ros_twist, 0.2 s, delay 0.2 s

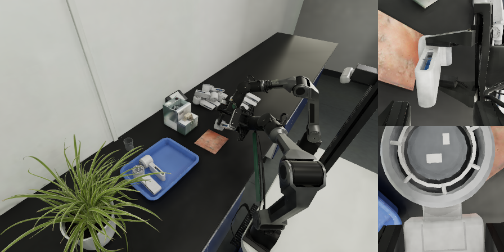R 389 -50 130, 12 49 -86, -67 -60 -43, 44. L 292 15 234, 71 -39 -59, 14 -74 66, 40. Camera 0 741 842, 48 -60 -64, -78 -62 0

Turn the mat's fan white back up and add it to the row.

right_twist: {linear: {x: 0.002, y: 0.002, z: -0.001}, angular: {x: 0.01, y: 0.01, z: 0.01}}
right_gripper: {position: 0.000}
left_twist: {linear: {x: 0.000, y: 0.000, z: 0.000}, angular: {x: 0.00, y: 0.00, z: 0.00}}
left_gripper: {position: 0.038}
